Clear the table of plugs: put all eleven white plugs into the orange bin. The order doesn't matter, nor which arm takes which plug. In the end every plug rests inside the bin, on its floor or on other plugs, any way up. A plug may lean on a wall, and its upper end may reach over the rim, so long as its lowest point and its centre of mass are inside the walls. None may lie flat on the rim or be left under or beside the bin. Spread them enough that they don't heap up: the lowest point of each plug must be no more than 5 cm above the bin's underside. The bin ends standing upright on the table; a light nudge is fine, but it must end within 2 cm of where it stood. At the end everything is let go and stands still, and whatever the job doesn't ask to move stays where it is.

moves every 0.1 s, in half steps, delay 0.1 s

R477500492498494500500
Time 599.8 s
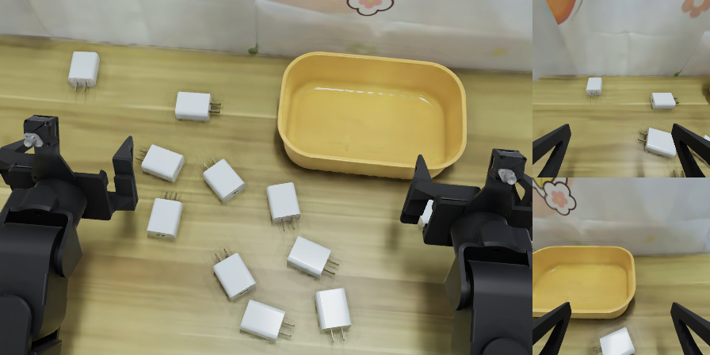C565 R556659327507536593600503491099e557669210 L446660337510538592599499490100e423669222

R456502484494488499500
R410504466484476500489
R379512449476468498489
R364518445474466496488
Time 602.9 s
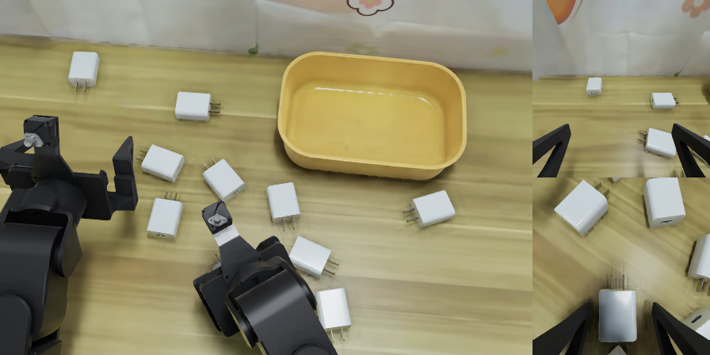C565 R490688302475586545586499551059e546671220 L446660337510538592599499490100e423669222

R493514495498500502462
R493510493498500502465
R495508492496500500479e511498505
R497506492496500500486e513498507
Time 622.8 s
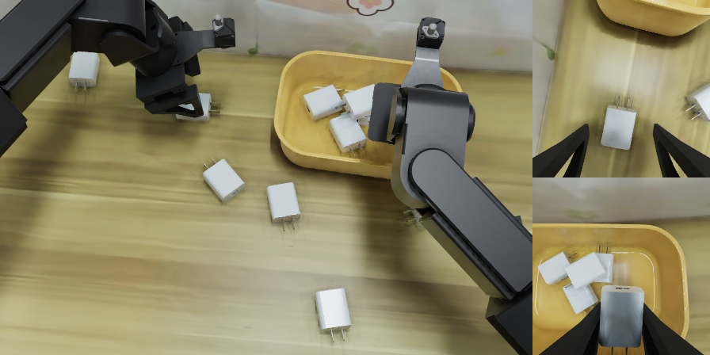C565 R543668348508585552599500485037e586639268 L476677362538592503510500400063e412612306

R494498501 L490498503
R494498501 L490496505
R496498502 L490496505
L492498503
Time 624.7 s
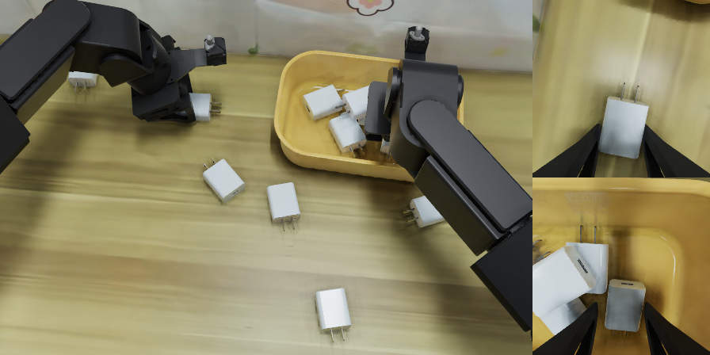C565 R543683350504597523599500485046e583633276 L472687363537593507514501401040e413614305

R500496482e519476506 L519486488498504500482
R509464491 L517466488498504502482
R511424509532498495500 L544426494500500498490
R501412510556496493500 L558394500502496496490
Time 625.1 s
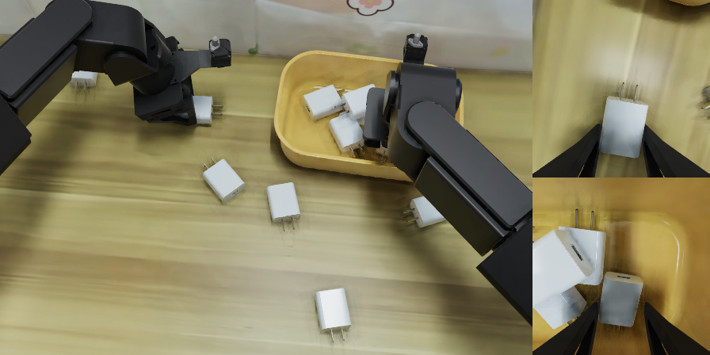C565 R544681349505597523599499483046e584631277 L473685361533594503515498401039e413614305

R457428470546486498500e531504471 L593396509509494485490
R428450441532480499500e516508480 L621416508510490477490
R397476428522470500507 L640454495507490473490
R380498421516468502507 L665474484507492469490e574550499
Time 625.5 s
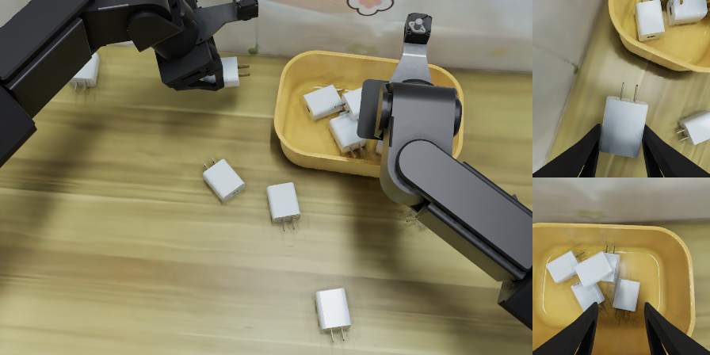C565 R538665348508584554599498488047e588630274 L486668365539591512527501404039e414613305

R379528413510468503508 L655494481507494471490e580558494
R367540412507466505505 L643500482505492469490
R386550420504472504506 L597500489504492480490
R398562425500474504500 L567498490503496486490
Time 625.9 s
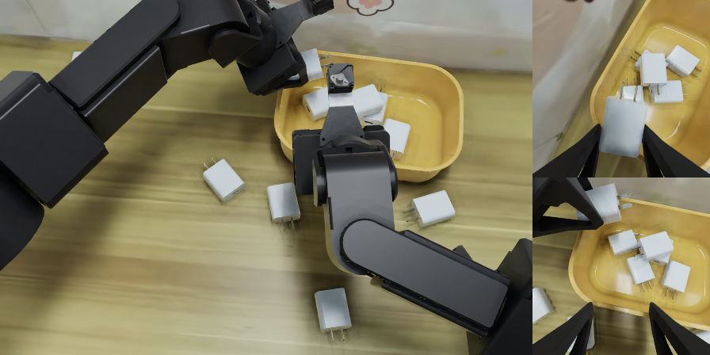C565 R517668336497577564600498507056e582637273 L512667365554582521535501406039e426621305

R436560444496484502500 L533502493499498492490
R468554461492492501500 L521502492
R492532481494496501500 L517500492
R501524486 L517500492
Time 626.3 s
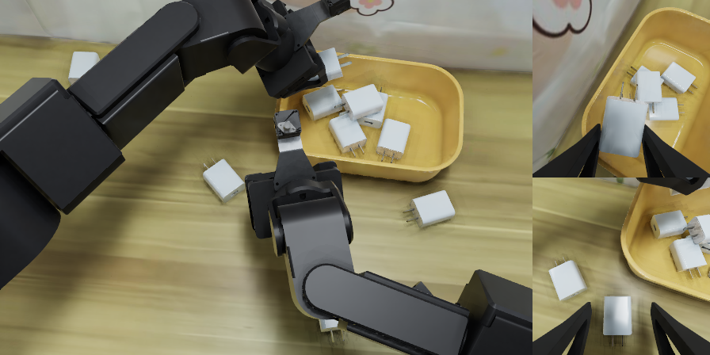C565 R505675329490576564599499517058e576643271 L516667365556580523536501407039e429623305

R502520484 L517500492
R502520484 L519500492
R502520484 L513502493
R503520486 L506502495
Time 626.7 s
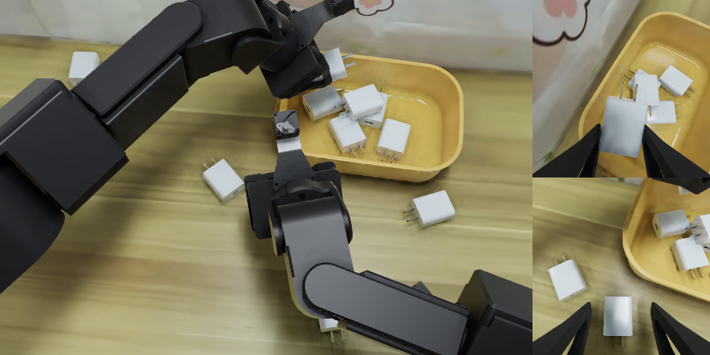C565 R505675329489577564598499517058e576643271 L518666364557579522536500407039e430623305

R503514488
R504506496
hold
hold
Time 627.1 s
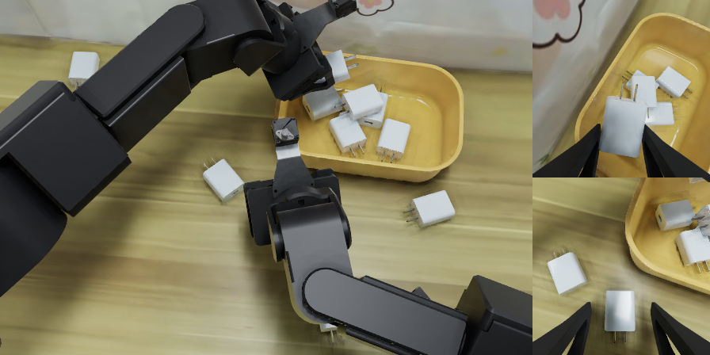C565 R505677327489578562598500518058e576644269 L518666364557579522536500407039e430623305

R502520496
R503538492
R505556489 L497516494499500506490
R506558495 L493530489497498510490
R506540501 L495544486497500510490
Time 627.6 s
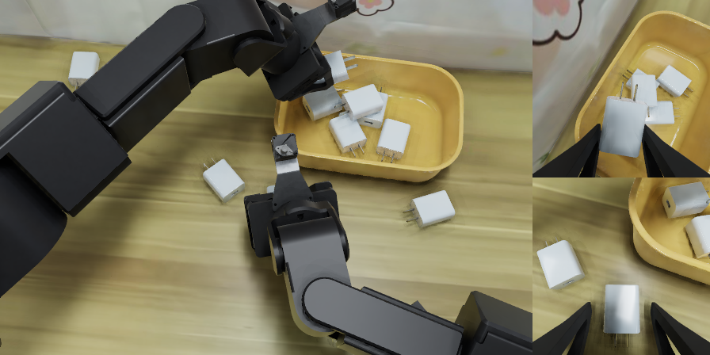C565 R505686326488577562598500518058e576647266 L517668364555580522538500407039e431624304

R504524504 L501552486497502508490
R498508504500500500462 L501544492497500506514
R498510500500500500462 L501530494498500504511
R500506500500500500476 L500512498500502502508
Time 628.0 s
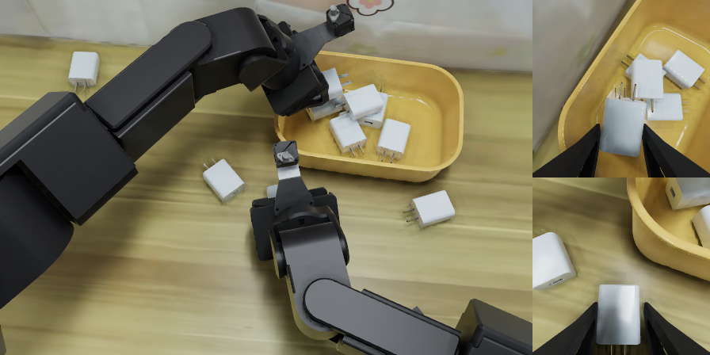C565 R505688327488577563598500519036e575648264 L517675362552583521538500408049e432625304

R502506498498502498486 L502504496
R502484498498502498486 L502480498502502500500
R502464498498500498486 L502458498504502498500
R494416501 L482442478507524485500
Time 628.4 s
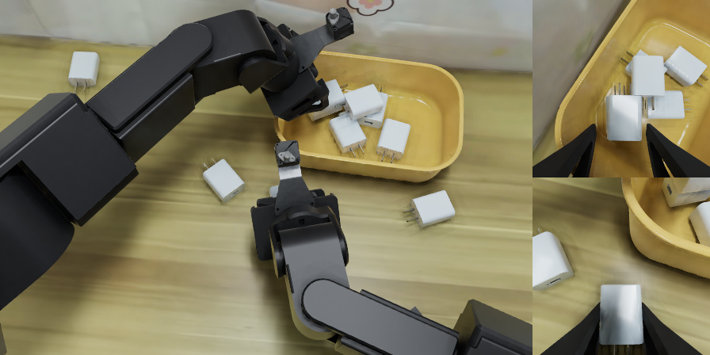C565 R506688326490579561599500516036e576648265 L517675362552583520537499407049e431625303

R493372511506496501490 L456436460510546475500
R511358535521490506490e537452533 L410464466508550495506
R534374545527486507490e558460502 L402484463504554516506
R583432546513490505490 L422492459506558524507
